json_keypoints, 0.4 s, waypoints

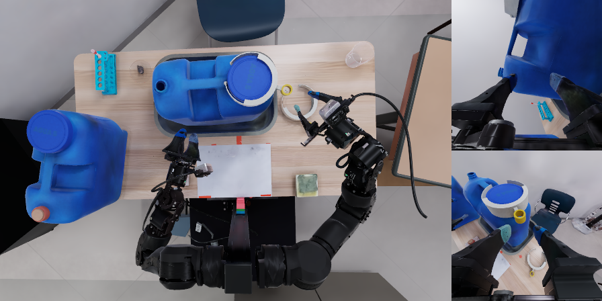R 407 -164 442, 69 62 -37, 68 -74 1, 41. L 337 144 345, 96 -28 -8, -16 -30 -94, 60. Camera 304 0 1214, -2 5 -100, -3 -100 -4
{"right": {"points": [324.5, -238.5, 486.2, 386.2, -141.0, 441.2, 427.6, -186.1, 441.9]}, "left": {"points": [222.0, 177.8, 353.7, 330.3, 132.2, 306.9, 343.4, 156.4, 382.1]}}

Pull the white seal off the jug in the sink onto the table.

{"right": {"points": [324.5, -238.4, 486.1, 385.8, -140.4, 441.0, 427.9, -186.4, 441.7]}, "left": {"points": [270.0, 158.5, 413.1, 380.9, 120.2, 365.9, 386.3, 120.9, 445.7]}}
